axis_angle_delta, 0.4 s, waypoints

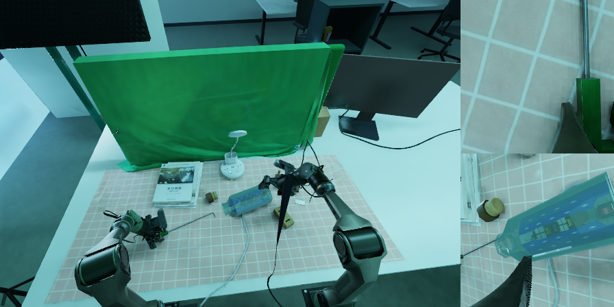R 394 -167 166, 24 48 -84, -6 -86 -51, 99. L 292 334 19, 9 -25 -96, -95 -32 0, 34. Camera -42 31 916, 66 -4 -75, -8 -100 -2

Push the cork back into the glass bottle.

right position: -0.1 0.0 0.0; rotation: -0.29 0.93 0.23 0.5; gripper: 10.0
left position: -0.5 1.1 4.2; rotation: -0.06 0.81 -0.58 0.4; gripper: 3.4
